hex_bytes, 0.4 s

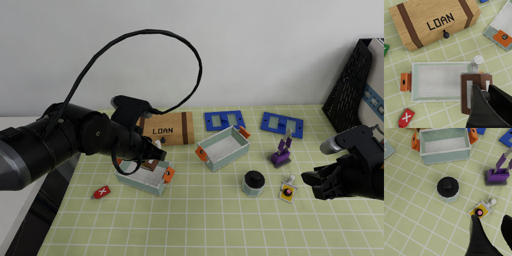R 240 403 230, -31 78 54, 90 7 42, 29. L -117 398 296, 20 87 45, 93 -2 -37, 11. Camera 567, -2 74 67, 100 3 0

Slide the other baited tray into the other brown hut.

76F91876C6F27B8930B3C6DC7FB9DA80C8077E7FFF
